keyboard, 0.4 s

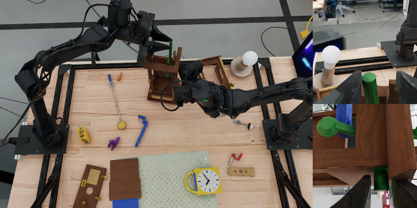R 58 747 470, -48 16 86, 4 -98 21, 15. L 14 681 531, 96 21 -17, -17 -1 -99, 25. Camera 1009, -3 91 41, 100 4 0

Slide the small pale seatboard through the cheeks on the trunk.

R> d22 f1 s43 k2 q1 l1 x1 L> a23 r5 w5
